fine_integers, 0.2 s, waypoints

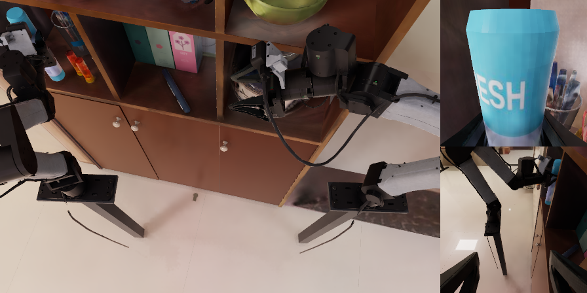R 108 -24 348, 2 95 -31, 100 -3 -2, 65. L 353 521 202, 95 31 -5, 31 -95 -1, 44. Camera -253 0 918, 39 1 -92, 3 -100 0
10812,-2392,34786,-14713,-14115,-10426,6538,35321,52115,20167,-20981,-3227,-19990,4429

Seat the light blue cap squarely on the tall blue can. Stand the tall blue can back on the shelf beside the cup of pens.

10817,-2372,34781,-14713,-14126,-10442,6636,37050,53336,20928,-20511,-3523,-20178,3813
